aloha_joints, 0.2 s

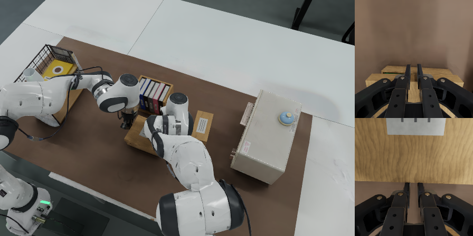R joints 16 13 13 -119 6 127 -65, 476 -112 46, -13 8 -99, 99 3 -13, 13. L joints -17 15 -23 -111 9 116 -131, 475 108 64, -11 11 -99, 99 2 -11, 14. Camera 5 -341 1189, 46 19 -87, 38 -93 0
[-0.294, 0.264, -0.394, -1.939, 0.153, 2.031, -2.282, 0.16, 0.275, 0.230, 0.222, -2.070, 0.096, 2.224, -1.134, 0.15]

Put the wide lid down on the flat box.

[-0.274, 0.213, -0.407, -2.012, 0.103, 2.089, -2.245, 0.16, 0.307, 0.186, 0.223, -2.119, 0.046, 2.267, -1.050, 0.15]
